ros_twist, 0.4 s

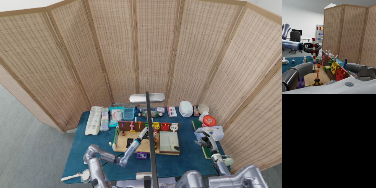R 313 -377 334, 45 88 14, 88 -47 8, 62, tips -15 88 131, -23 143 135, -28 81 85, -45 82 78, -63 85 73. L 371 -94 294, -17 -98 7, 98 -17 10, 12, tips -6 95 113, 14 113 143, 16 84 79, 34 90 74, 51 88 66. Camera -105 22 1252, 69 -2 -73, -5 -100 -2

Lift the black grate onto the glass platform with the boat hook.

right_twist: {linear: {x: 0.000, y: -0.001, z: 0.001}, angular: {x: 0.00, y: 0.00, z: 0.00}}
right_gripper: {position: 0.069}
right_thumb: {thumb_x: 0.000, thumb_y: 0.000, thumb_z: 0.000}
right_index: {index_x: 0.000, index_y: 0.000, index_z: 0.000}
right_middle: {middle_x: 0.000, middle_y: 0.000, middle_z: 0.000}
right_ring: {ring_x: 0.000, ring_y: 0.000, ring_z: 0.000}
right_little: {little_x: 0.000, little_y: 0.000, little_z: 0.000}
left_twist: {linear: {x: -0.002, y: 0.001, z: 0.038}, angular: {x: 0.00, y: 0.00, z: 0.00}}
left_gripper: {position: 0.000}
left_thumb: {thumb_x: 0.000, thumb_y: 0.000, thumb_z: 0.000}
left_index: {index_x: 0.000, index_y: 0.000, index_z: 0.000}
left_middle: {middle_x: 0.000, middle_y: 0.000, middle_z: 0.000}
left_ring: {ring_x: 0.000, ring_y: 0.000, ring_z: 0.000}
left_little: {little_x: 0.000, little_y: 0.000, little_z: 0.000}
